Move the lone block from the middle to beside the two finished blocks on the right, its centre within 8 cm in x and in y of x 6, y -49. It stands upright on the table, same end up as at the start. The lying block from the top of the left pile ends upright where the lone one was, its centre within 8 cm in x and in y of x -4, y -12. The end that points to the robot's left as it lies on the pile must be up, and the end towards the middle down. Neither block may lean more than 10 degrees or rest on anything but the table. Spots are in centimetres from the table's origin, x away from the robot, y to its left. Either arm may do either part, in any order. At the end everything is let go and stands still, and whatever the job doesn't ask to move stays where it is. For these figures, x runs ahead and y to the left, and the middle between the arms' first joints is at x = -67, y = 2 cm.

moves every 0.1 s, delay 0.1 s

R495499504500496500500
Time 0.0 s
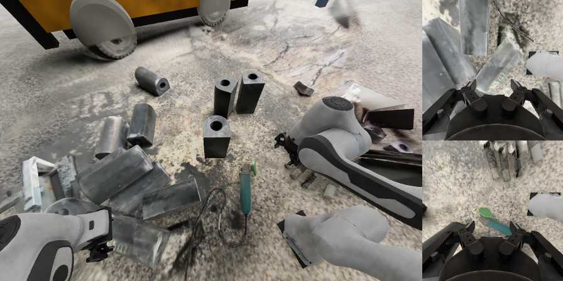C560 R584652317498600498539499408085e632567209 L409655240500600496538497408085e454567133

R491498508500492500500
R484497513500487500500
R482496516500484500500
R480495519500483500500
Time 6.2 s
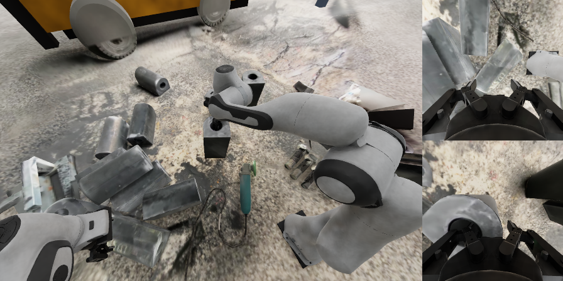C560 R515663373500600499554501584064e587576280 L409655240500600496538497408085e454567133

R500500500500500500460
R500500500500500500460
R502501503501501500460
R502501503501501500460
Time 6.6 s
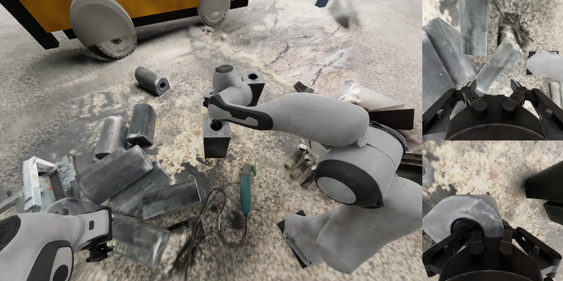C560 R515663372500600499554501584044e587576280 L409655240500600496538497408085e454567133

R502501503501501500460
R502501503501501500460
R502501503
R502501503
R502501503
R502501503
R502501503
R502501503
R502501503
R502501503
R502501503
R502501503
R502501503
R502501503
R510497492504501503490
R518493480507501506490
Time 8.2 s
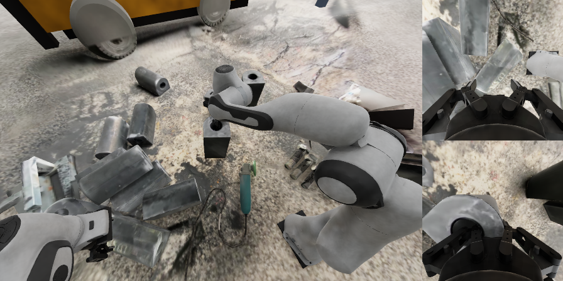C560 R515663372499600501554500584044e589573277 L409655240500600496538497408085e454567133

R521493476507501505490
R526494473505503504490
R524498478505507506490
R527503483504512506490
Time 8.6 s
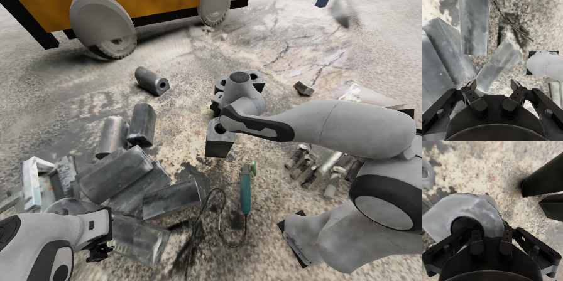C560 R523660366490599513560496580043e598566267 L409655240500600496538497408085e454567133

R526505487501515505490
R521507493497517503490
R519509495496518502490
R518508492497518502490
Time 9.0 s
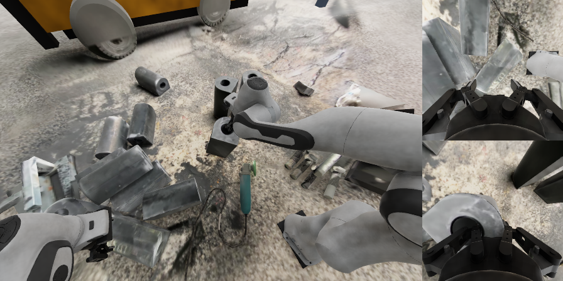C560 R532660364488598516578500563043e604563260 L409655240500600496538497408085e454567133

R517507490497517502490
R517507488497517503490
R517507488496517503490
R516507487496517503490
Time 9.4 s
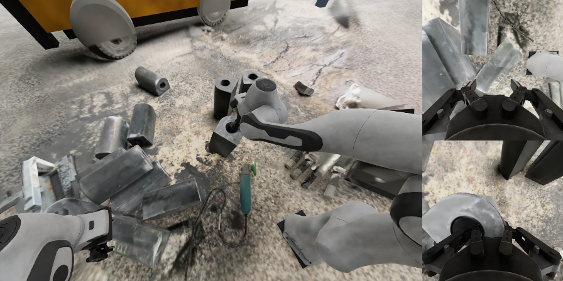C560 R540661363488598516592505539043e607562257 L409655240500600496538497408085e454567133

R515508487497517503490
R514507489497517503490
R513508492497517504490
R509509495496517504490
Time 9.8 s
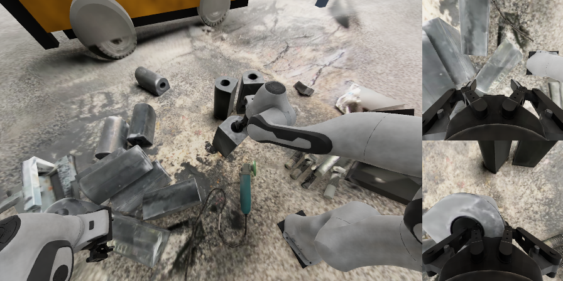C560 R548662362488598516599510514043e610561255 L409655240500600496538497408085e454567133

R507507495497518504490
R507506495497518503490
R508503494497518503490
R508505495496518503490
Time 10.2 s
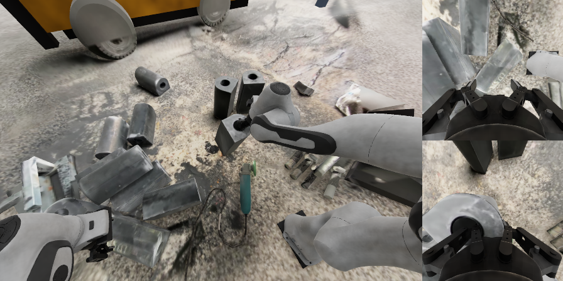C560 R550663361487598516598515487043e611561253 L409655240500600496538497408085e454567133

R509504496497518503490
R508502495497518503490
R510505495496529505490
R512503496496524504490
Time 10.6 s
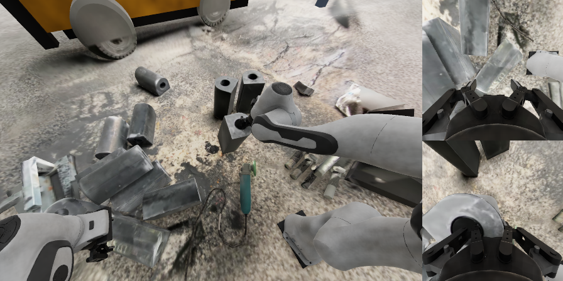C560 R553663361487598516589519459043e612560253 L409655240500600496538497408085e454567133

R507501496497516502490
R506502496496519502490
R506504496496518502490
R505504497496518503490
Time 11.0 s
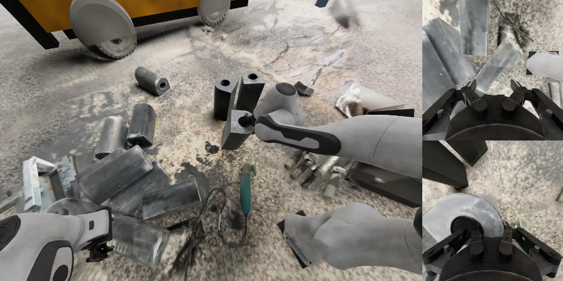C560 R555663362487598517576520438043e612560252 L409655240500600496538497408085e454567133

R505505497496518503490
R504506497496519503490
R503505497496520503490
R506505499496523503490
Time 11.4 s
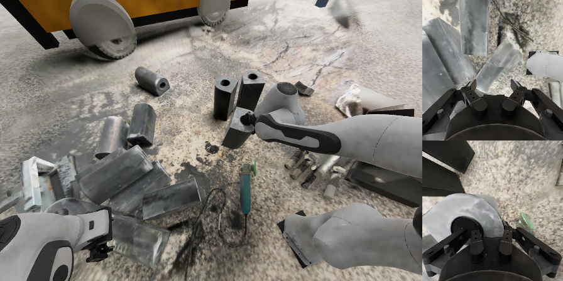C560 R556663363487598517554521419043e612560252 L409655240500600496538497408085e454567133

R505506499497517502490
R505504500496519502490
R505506501495530504490
R508506504496525503490
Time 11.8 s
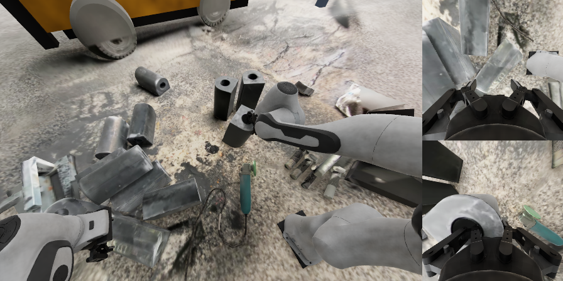C560 R557663364487598517529520406043e612560253 L409655240500600496538497408085e454567133

R505505502496516502490
R502507502496519502490
R504508504496519502490
R504508503496519502490
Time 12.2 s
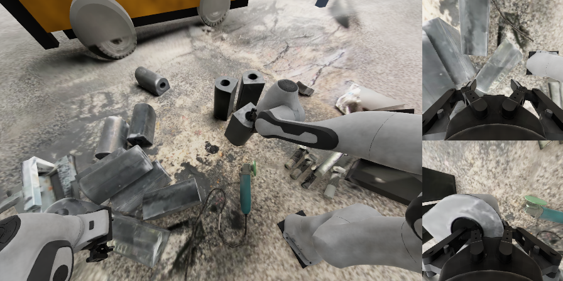C560 R557663367487598517503518402043e611561255 L409655240500600496538497408085e454567133

R504505503496518502490
R503504504495522503490e497501506
R505505507495524503490
R504503504496517502490
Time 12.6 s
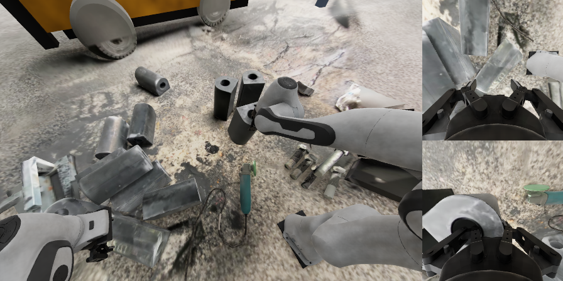C560 R558662371487598517477514404043e610561257 L409655240500600496538497408085e454567133

R504503504496519502490
R505502504496519502490
R505504505495519502490
R504503506495519502490
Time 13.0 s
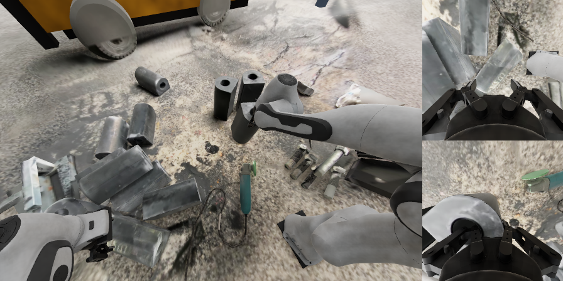C560 R558662374487598518456510411043e609562260 L409655240500600496538497408085e454567133

R505503508495522503490
R504504507496517502490
R504505507496519503490
R504505508496519503490
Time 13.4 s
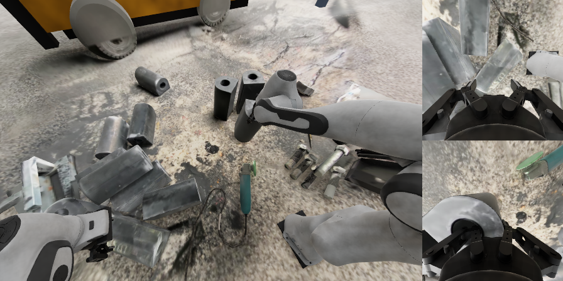C560 R560661380488598518429504429043e608563264 L409655240500600496538497408085e454567133

R503505508495519503490
R503507508495519503490
R502508509495518503490
R503507509496519503490
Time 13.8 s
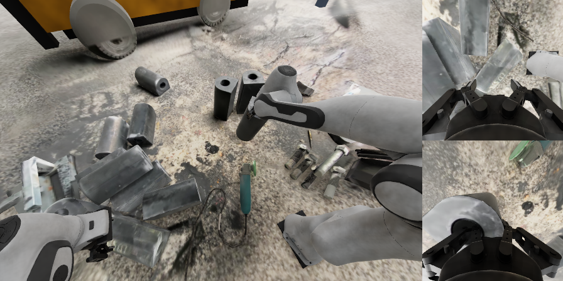C560 R562661385489598517415499448043e607564267 L409655240500600496538497408085e454567133

R505508510496519504490
R505507510496519504490
R505504510496519504490
R506501512495519504490
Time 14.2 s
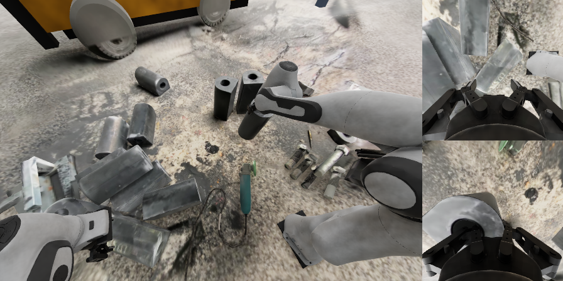C560 R565660392489598517403494475043e606566272 L409655240500600496538497408085e454567133

R507502514495520505490e496506513
R507502523494522503490
R500504522494514501490
R494507523493511497490
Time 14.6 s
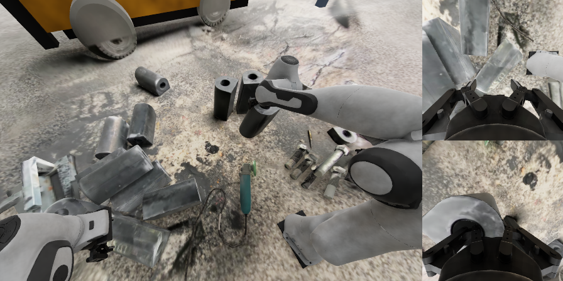C560 R566661399489598514401489500044e604570279 L409655240500600496538497408085e454567133

R494508522492508496490
R497506513494505497490
R497505509495503497490
R497506505495502497490
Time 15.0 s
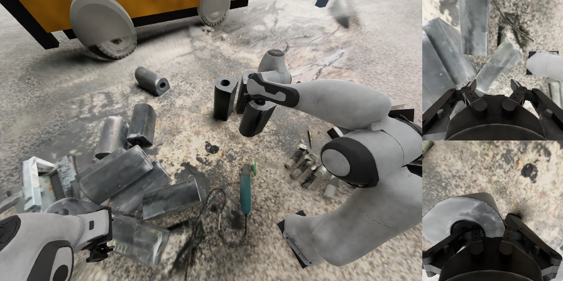C560 R563663407494599508400494507044e599577289 L409655240500600496538497408085e454567133

R495508506495501497490
R493510506496501497490
R493508506e486512508
R490506508499501499490e485512507
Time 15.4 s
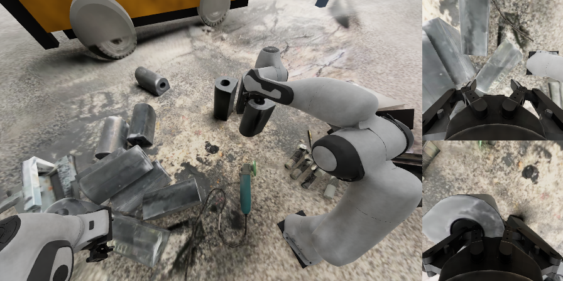C560 R563663408498600502400498508043e597580292 L409655240500600496538497408085e454567133

R489504509
R487503510499500499490e488515511
R485504512e485518513
R487504510500499499490
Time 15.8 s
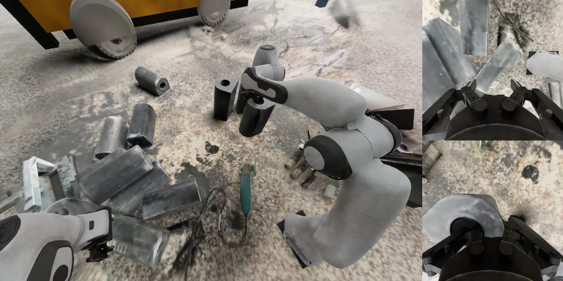C560 R561663409501600499400502509043e594584294 L409655240500600496538497408085e454567133

R491504507
R492503506
R492502505
R492501505
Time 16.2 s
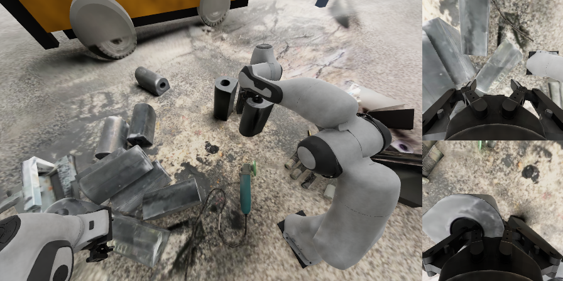C560 R560663410502600498400502509043e592586296 L409655240500600496538497408085e454567133

R500500500500500500490
hold
R500500499
R499500500
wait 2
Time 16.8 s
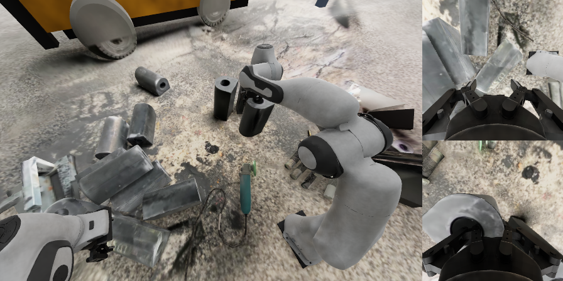C560 R561663409502600498400502509043e592585295 L409655240500600496538497408085e454567133

R498500501
R498500501
R498500501
R498500501
R498500501
R498500501
R498500501
R498500501501499500540
R498500501501499500540
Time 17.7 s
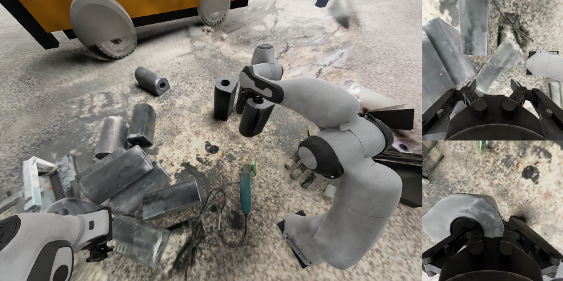C560 R561663409502600498400502509043e592585295 L409655240500600496538497408085e454567133

R498500501501499500540
R500500500500500500534
R500500500500500500524
R500500499500500500515
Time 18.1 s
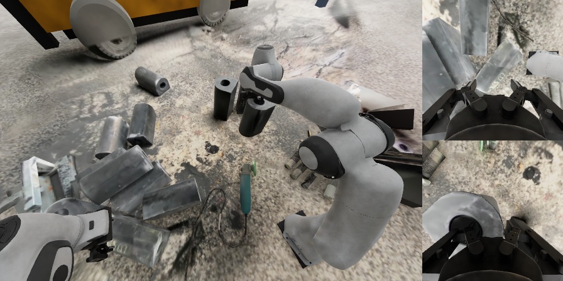C560 R562664408502600497400503509079e592585295 L409655240500600496538497408085e454567133

R500501499500500500506
hold
hold
hold
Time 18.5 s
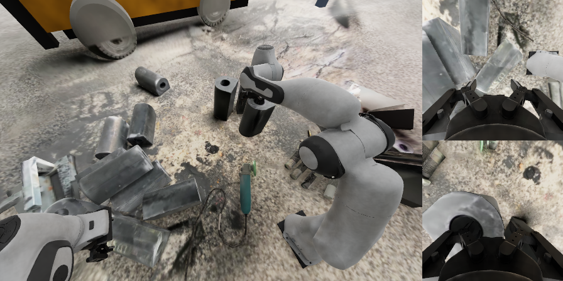C560 R562664408502600497400503509085e592584295 L409655240500600496538497408085e453567135

R499485499 L495497504499497497500
R499471499 L490494509498494494500
R499460499 L486491513497493492500
R499462499 L487491514497493493500
R499466500 L489491512497493493500
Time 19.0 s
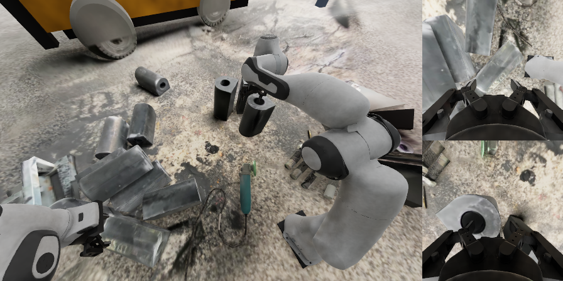C560 R562650408502600498400502509085e593583294 L404653244509599494546490412085e450564142

R499478500 L493494507498495495500
R489483493499499503500 L490493510497494494500
R479487487499499507500e495494490 L488491513497492492500
R473482482499499509500e495490486 L483488516496491490500
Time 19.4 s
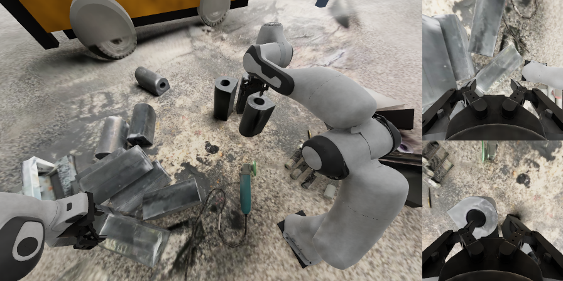C560 R557642406498600497400498508085e593582292 L400650248519598492554483418085e445561151

R473489480499498508500 L483489516497491491500
R472502480499498509500 L487489514497491491500
R469509481499498510500 L487489514497491491500
R480505486500499507500 L490493509497495494500
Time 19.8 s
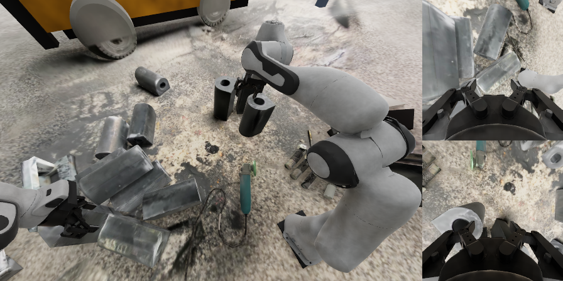C560 R545640398485599496401485506085e593578287 L394646254532594491562472427085e439560162

R480501485500499506500 L490493511498495495500
R475502483500499508500 L490491512497493493500
R467505478499498510500 L484488514497491491500
R479504486500499507500 L488493511497495493500
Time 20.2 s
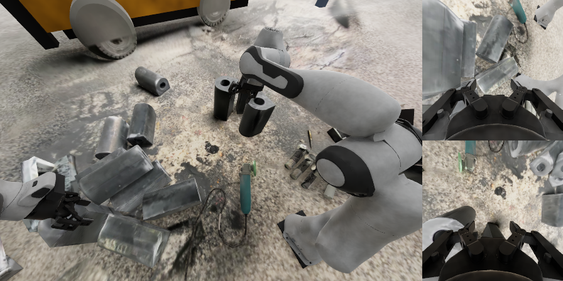C560 R535641391475597495403475504085e594574282 L389643259542591491566463434085e434560170

R481503487500499507500 L491494511498494494500
R476503484499498509500 L490491512498492493500
R467504478499498510500 L482490514497491491500
R479503487500499506500 L488494510497495494500
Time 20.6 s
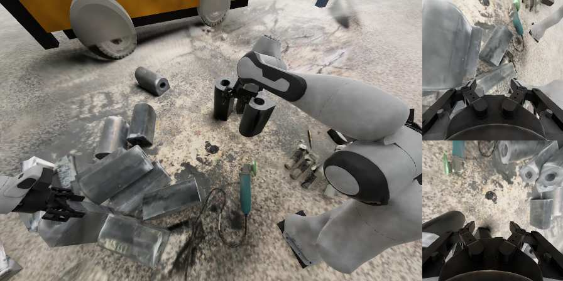C560 R525642384465593493407465502085e595572278 L384640263551586493568455443085e428562178

R480503487500499507500 L489496511498495494500
R476502483499498509500 L488495512498493493500
R468504478499498510500e497495489 L480494513497491491500
R479503486500499506500e496497491 L486497510497494494500
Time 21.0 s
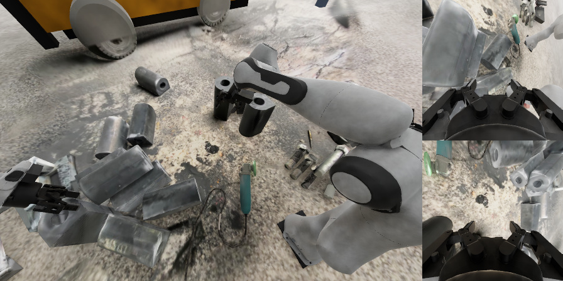C560 R515644377455589491411455500085e595570275 L378639267559580496569446451085e422564186

R479502488500499507500 L489497511498495494500
R477502485500499509500 L486497512498493493500
R469504479499498510500 L478499514497491490500
R478504485500499506500 L484501510498494493500
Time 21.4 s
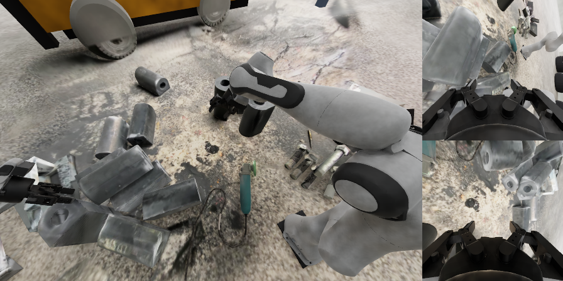C560 R507645372447584490415447499085e594570273 L373638271566575499568439459085e416568193

R479503489500499507500 L487499510498495494500
R475504488500499509500 L485498511497493494500
R467508482499498510500 L477501513497491491500
R477506489500499506500 L483503510498494494500
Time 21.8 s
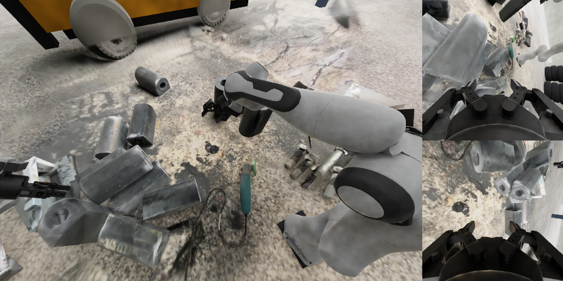C560 R495647365437577489423437498085e592570272 L365639276574567504565430470085e407575200

R478505493500499506500 L487500510498495494500
R474505491499499508500 L485497511497493493500
R465510486499499509500 L477501513497491491500
R476509492500499506500 L482504508498494494500
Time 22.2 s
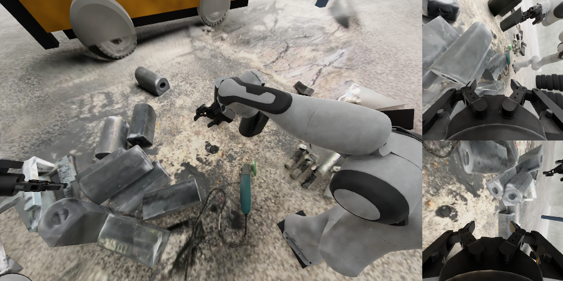C560 R486649361431572487428431497085e590571272 L359640280579561509562424478085e400581204

R478505492500499506500 L487500510498495494500
R474504490499499508500 L486498513497493493500
R465509486499499509500 L477503513497491491500
R475509492500499506500 L483504508499495494500
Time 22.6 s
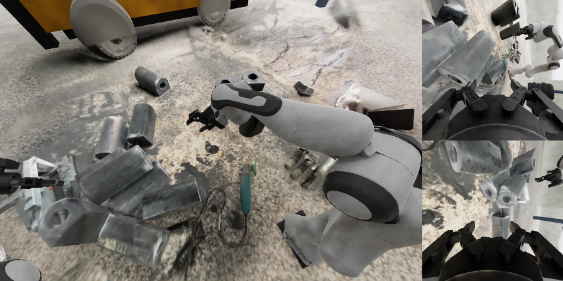C560 R476652356425565485435424496085e587572273 L352641284583554515556418487085e392590207

R477505493500499507500 L489502507499495494500
R474503492500499508500 L491503508497493493500
R465509487499498509500 L484510508497491491500
R475508492500499506500 L488509504498494494500
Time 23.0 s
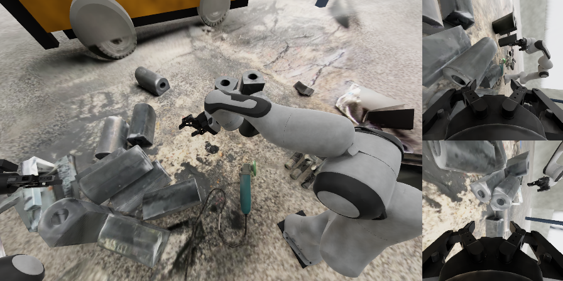C560 R463656351419556483444417495085e582576275 L345645287586545524547412497085e385598207

R477504493500499507500 L493507504498495495500
R475504491500499508500 L495510503497493493500
R465509486499499509500 L491518503498491491500
R475509493499500506500 L493515501499494493500
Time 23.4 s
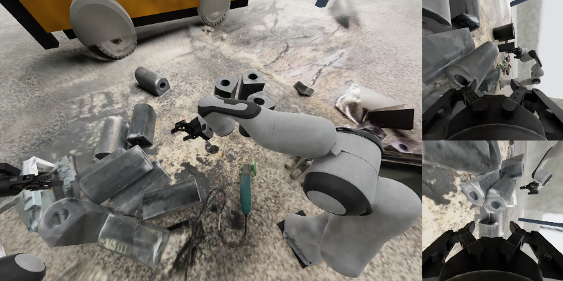C560 R453659346414548481452412495085e578580278 L342650288587537531538408504085e381603207

R477504494500499507500 L497513500498494495500
R474503492500499508500 L499516500497493494500
R465509487499499509500 L498526496497490491500
R475509492500499506500 L498520497499494493500
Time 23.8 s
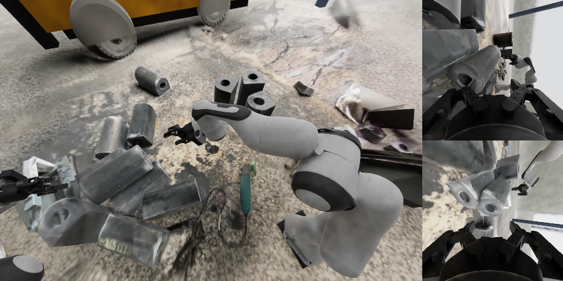C560 R442663342410539480461408495085e573585280 L340658287587530538528405511085e380604206

R476504495500499506500 L498517498499494495500
R473503495499500506500 L499518499497493494500
R465508490499499507500 L499527496497491492500
R474509493500500504500 L500520495499494494500
